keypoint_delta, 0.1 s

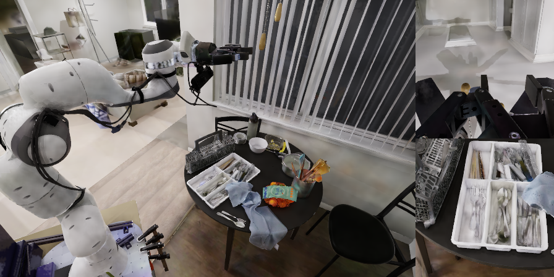R 123 190 677, 92 -12 -38, 37 -4 93, 49. Camera 1229, 0 61 79, 100 0 0

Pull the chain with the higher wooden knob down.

R511432492505485511499490504
